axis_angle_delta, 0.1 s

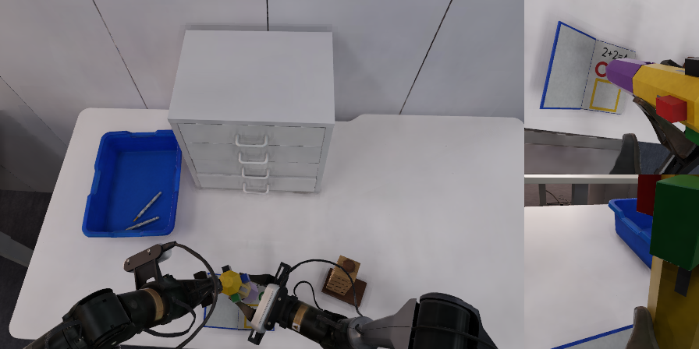R 167 86 177, 43 87 -25, 90 -40 13, 44. L 135 148 295, 32 -37 -87, 25 -85 46, 67. Camera 1 7 1014, 46 4 -89, 2 -100 -4

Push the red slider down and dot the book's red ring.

right position: -0.1 0.3 0.2; rotation: -0.57 -0.77 0.28 0.1; gripper: 0.0
left position: 0.2 0.1 -0.3; rotation: 0.45 0.70 0.56 0.7; gripper: 2.6
